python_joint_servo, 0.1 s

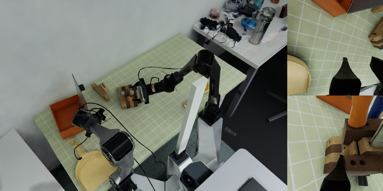R joints 33 103 -37 -13 -31 -35, 347 -39 90, 64 56 -52, 75 -33 57, 64. L joints 3 80 -49 -31 56 1, 271 227 140, 20 -39 -90, 28 -85 44, 46. Camera -321 443 1147, 47 -39 -79, -64 -77 0
right.servo_j([0.580, 1.794, -0.653, -0.234, -0.537, -0.606])
right.gripper.move(0.064)
left.servo_j([0.048, 1.388, -0.849, -0.534, 0.969, 0.016])
left.gripper.move(0.046)

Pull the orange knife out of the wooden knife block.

right.servo_j([0.579, 1.790, -0.651, -0.240, -0.550, -0.611])
right.gripper.move(0.053)
left.servo_j([-0.005, 1.362, -0.824, -0.697, 0.961, -0.036])
left.gripper.move(0.047)
